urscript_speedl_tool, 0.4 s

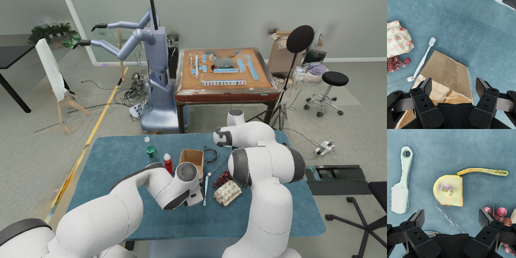R 223 978 740, 8 100 1, 8 0 -100, 85. L -50 886 434, -3 96 26, -92 7 -38, 68. Camera 1086, -2 72 69, 100 3 0

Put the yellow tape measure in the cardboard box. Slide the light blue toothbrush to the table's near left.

speedl(in_tool([0.000, -0.001, 0.003, -0.01, 0.00, 0.01]), a=5) # right
rq_move(0) # right
speedl(in_tool([0.050, -0.091, 0.089, 0.12, -0.11, 0.65]), a=5) # left
rq_move(51) # left
